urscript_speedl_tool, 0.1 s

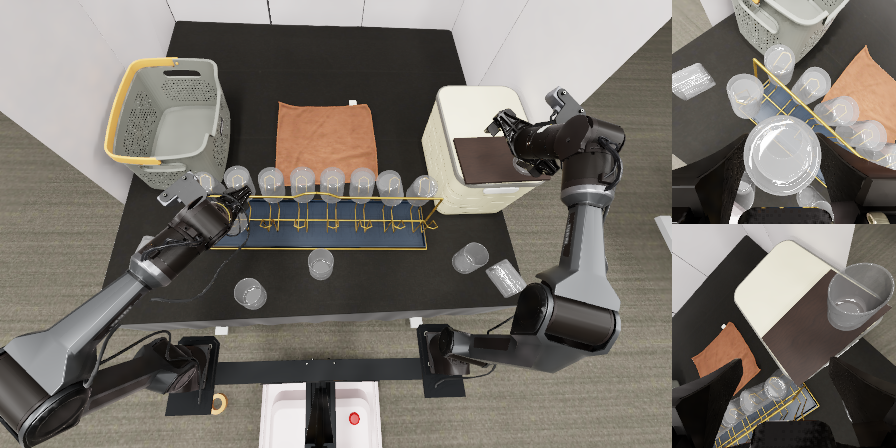R 395 510 419, 5 80 60, 76 36 -54, 97. L -223 598 284, -21 85 48, 74 -19 65, 66. Camera 850, 4 92 40, 100 -4 0

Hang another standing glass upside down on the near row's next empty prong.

speedl(in_tool([0.098, 0.067, 0.016, -0.30, 0.31, -0.21]), a=5) # right
rq_move(6) # right
speedl(in_tool([0.004, -0.007, 0.003, 0.00, 0.00, 0.00]), a=5) # left
rq_move(115) # left
